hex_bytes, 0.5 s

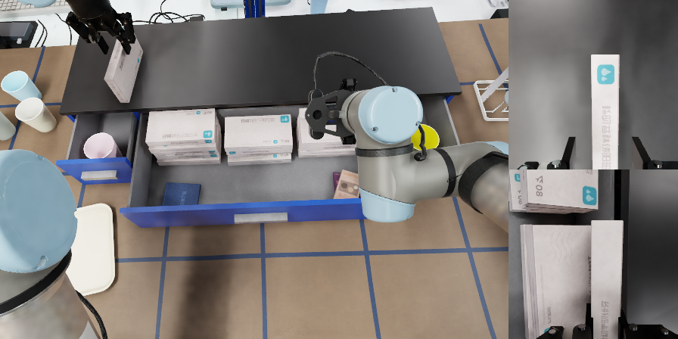R 162 630 424, -2 82 57, -2 -57 82, 20. L -351 566 574, 0 100 0, 100 0 -7, 50. Camera 808, -5 91 41, 100 5 0

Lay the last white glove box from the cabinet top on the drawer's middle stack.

7F87F0804800800800600808800824800800800E2F
